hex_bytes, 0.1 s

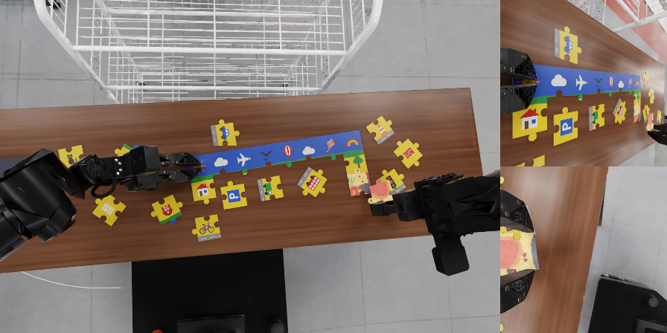R 392 846 24, 1 100 2, -96 2 -27, 50. L -42 870 108, 77 63 13, 17 1 -99, 6. Camera 929, 9 99 12, 100 -9 0

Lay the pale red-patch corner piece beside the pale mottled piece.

84588D8427FD80F8A58E77FB800804800800800F2E
